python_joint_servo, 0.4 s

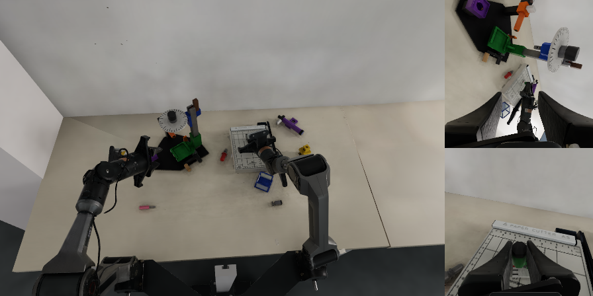R joints 14 124 -56 -6 -42 5, 511 -155 44, 88 29 -39, 30 -95 -2, 17. L joints -4 67 -50 -42 41 -40, 315 194 242, 61 -45 -65, 60 -27 75, 44. Camera -130 5 992, 53 -3 -85, -6 -100 0
right.servo_j([0.249, 2.163, -0.983, -0.104, -0.741, 0.080])
right.gripper.move(0.017)
left.servo_j([-0.062, 1.168, -0.873, -0.729, 0.717, -0.691])
left.gripper.move(0.044)

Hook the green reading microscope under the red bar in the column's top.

right.servo_j([0.263, 2.071, -1.004, -0.090, -0.622, 0.092])
right.gripper.move(0.000)
left.gripper.move(0.045)
